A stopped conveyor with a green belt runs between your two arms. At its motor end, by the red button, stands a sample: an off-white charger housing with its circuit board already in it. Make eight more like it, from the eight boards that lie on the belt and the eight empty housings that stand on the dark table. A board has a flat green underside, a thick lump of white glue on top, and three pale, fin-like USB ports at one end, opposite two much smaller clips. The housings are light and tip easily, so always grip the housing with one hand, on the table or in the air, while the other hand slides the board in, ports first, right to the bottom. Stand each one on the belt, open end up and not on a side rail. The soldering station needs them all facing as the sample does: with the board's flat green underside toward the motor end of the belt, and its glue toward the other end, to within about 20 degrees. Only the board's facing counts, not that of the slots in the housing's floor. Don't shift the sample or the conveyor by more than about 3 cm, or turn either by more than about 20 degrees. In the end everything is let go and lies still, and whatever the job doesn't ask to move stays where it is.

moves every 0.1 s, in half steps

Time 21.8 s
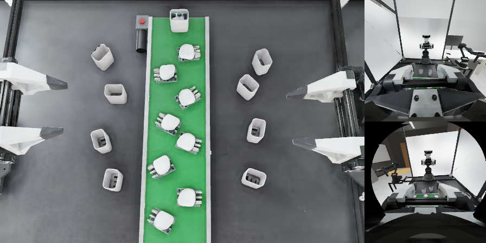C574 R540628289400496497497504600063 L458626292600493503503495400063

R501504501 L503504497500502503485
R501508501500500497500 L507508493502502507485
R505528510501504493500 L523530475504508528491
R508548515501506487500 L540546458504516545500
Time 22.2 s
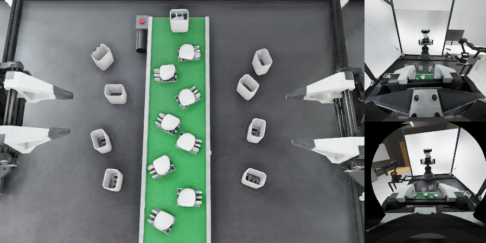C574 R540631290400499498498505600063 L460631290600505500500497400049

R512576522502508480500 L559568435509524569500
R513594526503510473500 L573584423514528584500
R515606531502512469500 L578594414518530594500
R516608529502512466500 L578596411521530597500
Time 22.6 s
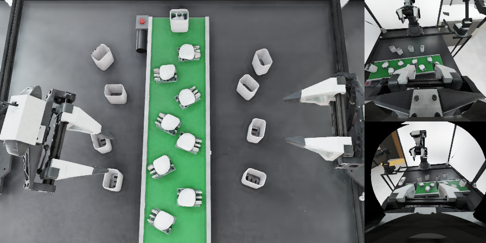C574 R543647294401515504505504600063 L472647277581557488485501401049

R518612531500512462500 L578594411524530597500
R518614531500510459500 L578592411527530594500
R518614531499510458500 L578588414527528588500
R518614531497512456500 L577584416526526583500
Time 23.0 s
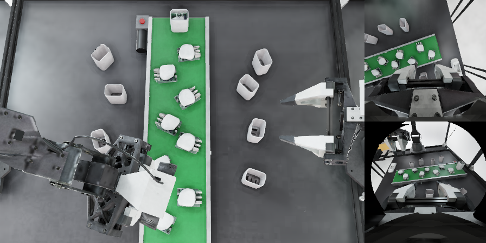C574 R547667300409539511513503599063 L485666263531594491467502405049

R516604524497508456500 L566574427522522564500
R515596519496508458500 L555562439517518546500
R510574512496504466500 L536538459509512522500
R504552507496502475500 L521520475503508508500
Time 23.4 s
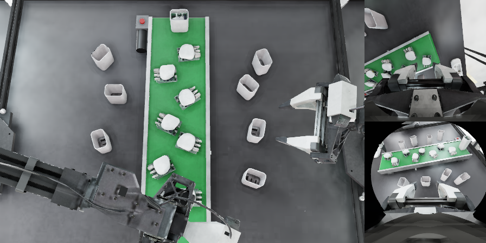C574 R550683303421560513518502598063 L493681254501600499458500409049

R499530504498500484500 L512498490
R493516504500500492500 L508490494497502492500
R492506503 L508480497497502492500
R490494502 L504476498498502493500
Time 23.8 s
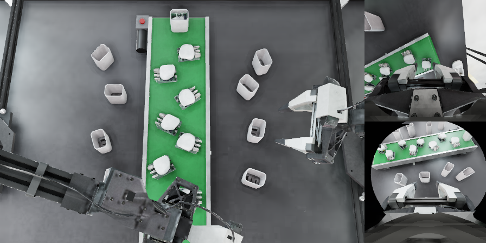C574 R551688303426566513518502598063 L494684253501600499457500409049

R490490502 L503472497498502493500
R490490502 L503472497497500494500
R492492500 L501472499
R492490500 L501470499
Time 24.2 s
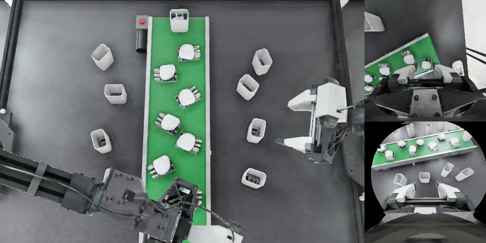C574 R551688303426566513518501598063 L494685253501600499457500410049

R493492502 L503472497
R496494502 L501474499
R497496500 L501480499
L501488499
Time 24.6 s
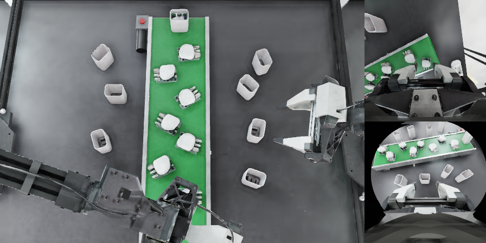C574 R550687303425565513518501598063 L495682253503600498457500410049

L500496500
hold
hold
R500502500 L499500499
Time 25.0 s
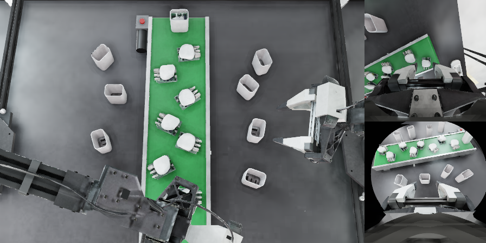C574 R550687303425565513518501598063 L494681253504600498457500410049

R497502500 L496502499
R493502499500498497500 L494506500
R487504496 L493506499500500497500
R486506495500498494500 L491510497
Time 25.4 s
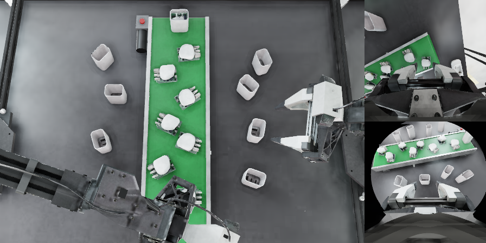C574 R549687303426566513518501598063 L493682253504600498457500410049

R486508492497498494500 L491510497501500496500
R484508491497496494500 L496520496
R486506492498496496500 L498528496501498501500
R486510492500496494500 L501538496
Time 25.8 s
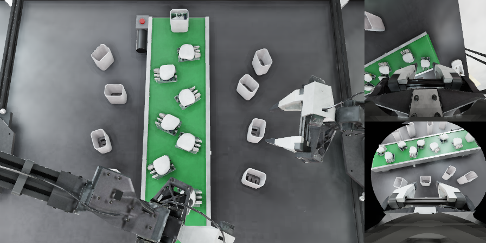C574 R546688303428568512518502598063 L493684253506600498457501410049

R487516493500496494500 L503548497
R483530495500496494500 L500556497502498507500
R480540498500498494500 L499554499503498508500
R477546498 L499542499504498507500
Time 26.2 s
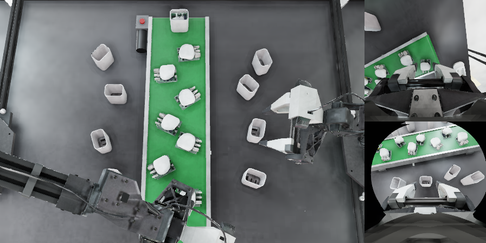C574 R543694303431571511517502598063 L493689253504600499457500410049

R479546496500498494500 L500530500
R484536496 L501522499
R490524496 L501520499
R496512496 L501520499
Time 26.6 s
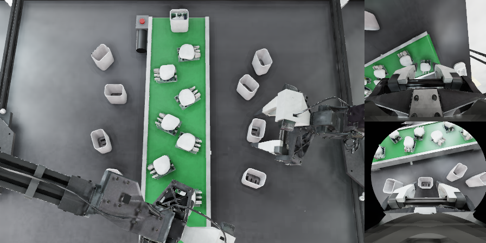C574 R541700303432573511518502598063 L493690253504600499457501410049

R498504496 L501520499
R501500496 L500514497
R501500496 L501506499
R503500494 L503500497
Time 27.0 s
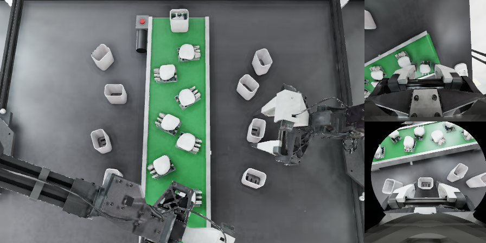C574 R540700303432573511517502598063 L493692253502600500458501409049

R501498496
R503500494
hold
R503500497
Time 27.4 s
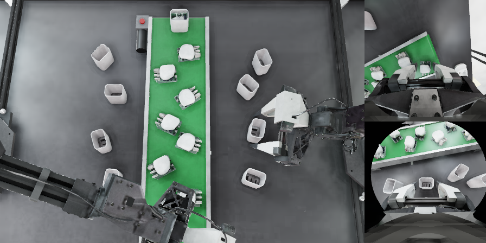C574 R540700303432573510517502599063 L493692252503600500458501409049

hold
hold
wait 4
R510506498500502497500 L499500501500500500460
R517512497498504496500 L499500501500500500460
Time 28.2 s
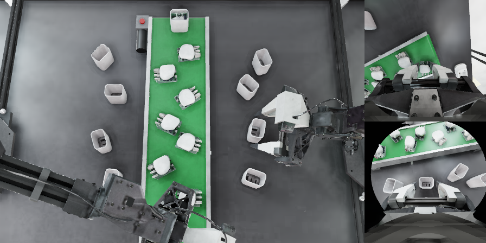C574 R541700303432573511517501599063 L493692252503600500458501409035

R514510497500506497500 L507476498498502496465
R510506495501506499500 L514456497497500492467
R506504497 L513440498497500492467
R504502498 L508428497497502492467
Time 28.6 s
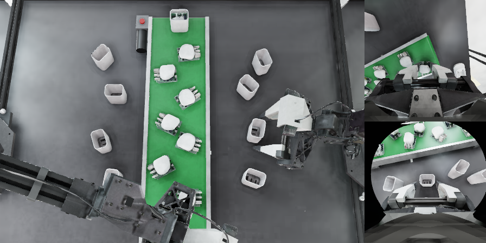C574 R543701302433574513520501598063 L494688252503600500458501409034

R499500501 L507418507495500487490
R497500503499504501500 L506414514494498483490
R497500500 L507410539488490469490
R494498500 L506414566486484457490
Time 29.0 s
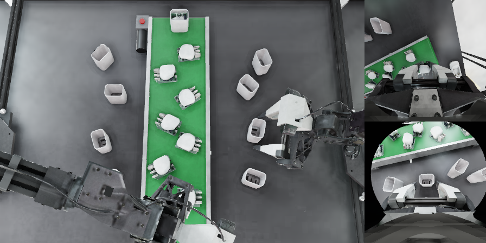C574 R543701302433573513521501598063 L494676254515599495460502408034

R493498502500500500460 L508416593483476440490
R492496500501500501460 L509418607481472430490
R487478502502500507460 L509420613482470426490
R482460502500500511460 L509424613484468424490
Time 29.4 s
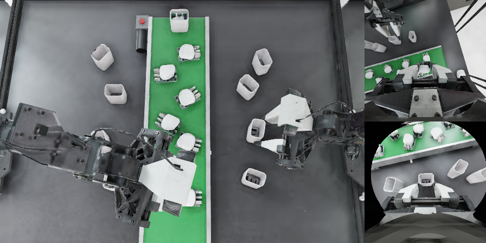C574 R542700302433573514521501598042 L496664271555583491476505403034

R484444502500498514460 L507424609486470424490
R489434503500498514460 L507424609489472424490
R466420504502494516490 L507424606492472427490
R445412503502492518490 L506424605495474429490
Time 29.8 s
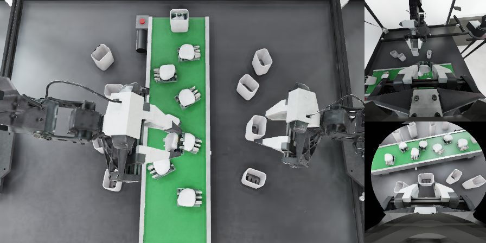C574 R539689301426567511517502599042 L498651287587550498495504400034

R398414500505486521490 L505444585497478445490
R366418497508480524490 L508464568499484458490
R347432496506476522490 L505494541501490476490
R340442495505474524490 L505516524501494487490
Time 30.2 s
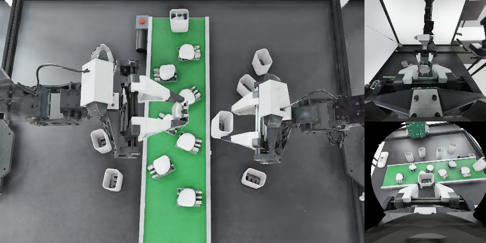C574 R517677299418557503505502600042 L500644297596527505504502400034

R354454497505476521490 L505534513
R374460497503478517490 L505536510
R419476501502486510490 L502530510
R455484507502494507490 L499528510
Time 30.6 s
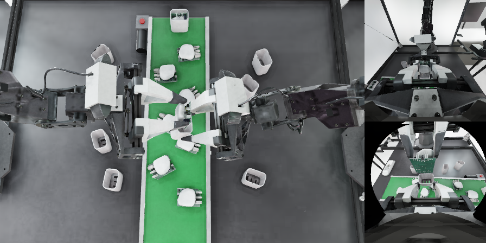C574 R500673298414551493493501600042 L501647297597525505505502400034

R479490508 L497520511
R486488509 L497518509
R488486510 L496518510
R488486510 L497520511
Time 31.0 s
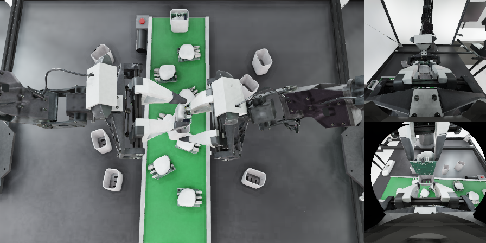C574 R499673298414551493492501600042 L501648297596526505505502400034

R488486510 L497514509
R492490509 L500508506
R495492506
R497498503
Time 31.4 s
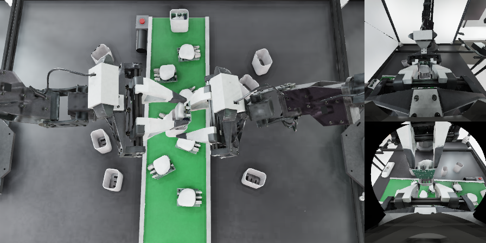C574 R498672299413550494493500600042 L501649298596527506506502400034

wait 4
L500504500
L501504501500500503490
L501506501500500506490
L503508503
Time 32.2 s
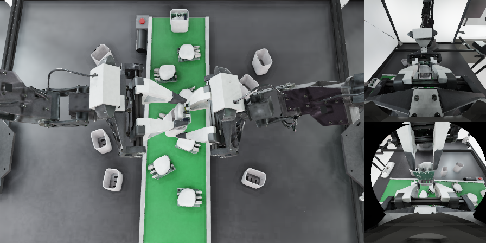C574 R497672299413549494493501600042 L501651298596529506505503400034

L501508501502500504490
L500512503
L496518502
L493526502
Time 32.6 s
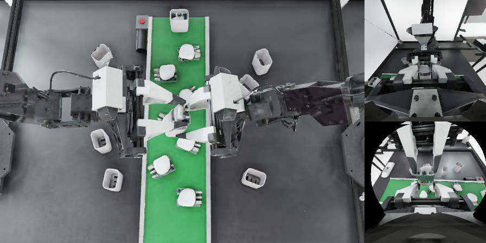C574 R497672299413549494493501600042 L501654298595530506505504400034

L492532500
L492532500
L492528500
L494522500
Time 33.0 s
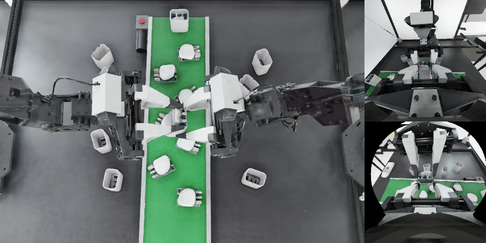C574 R497672299413549494493501600042 L499659298595530506505504400034

L494514500
L497508500
hold
hold
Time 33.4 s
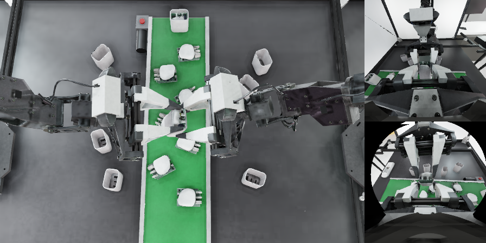C574 R497672299413549494493501600042 L499660298595530506505504400034

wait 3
L500500500500500500514
L500500500500500500510
L500500500500500500509
hold
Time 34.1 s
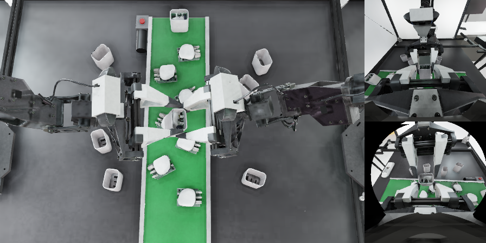C574 R497672299413549494493501600042 L499660298595530506505504400043

L490494499
L482488499
L466472498
L455456496
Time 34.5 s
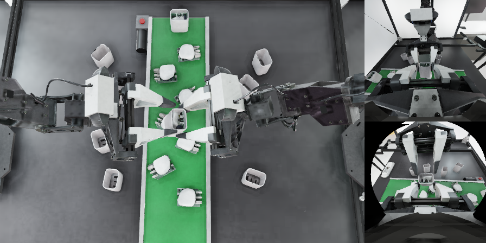C574 R497672299413549494493501600042 L495659298595531506505504400043

R500500497 L449458493507504501500
R501502496500498500490 L450466492514506505500
R497502486501488501490 L446482485529514510513
R495508473503480503490 L443492479539520514513
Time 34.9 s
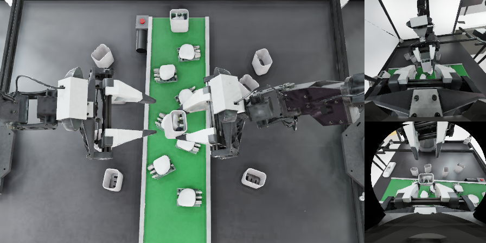C574 R497672297413549490489500599042 L486654297594534506500516401051

R492512456502468504490 L431498468554530518508
R487514444500458506490 L421504461567540522500
R485514431499448504490 L415506453577550526500
R485516425497440503490 L411512452582556530500
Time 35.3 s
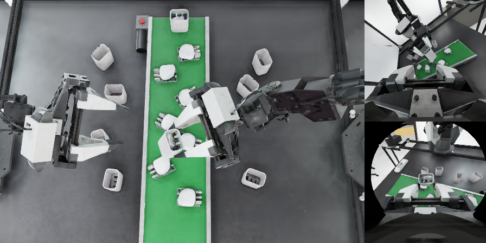C574 R495674287417546467464501593042 L472655293589546500472555421056

R486520421499434499490 L417516451583564532500
R486520421500430497490 L422518451580570532500
R489520421504426493490 L429520450572572532500
R491520422508424491490 L433522448570576533500
